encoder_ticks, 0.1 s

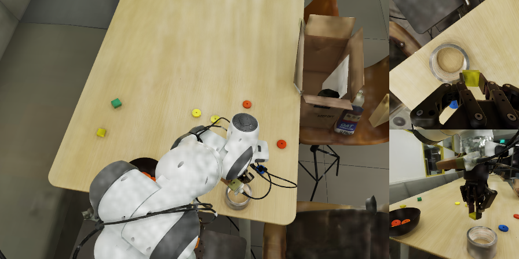R joints -7 -14 -21 -156 -9 142 11, 349 -178 101, -2 1 -100, 53 85 0, 30. Camera -206 -173 1297, 51 12 -85, 23 -97 0
1965,1886,1812,275,1948,3669,2178,30

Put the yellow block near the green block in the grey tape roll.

1932,1919,1769,255,1949,3735,2168,0
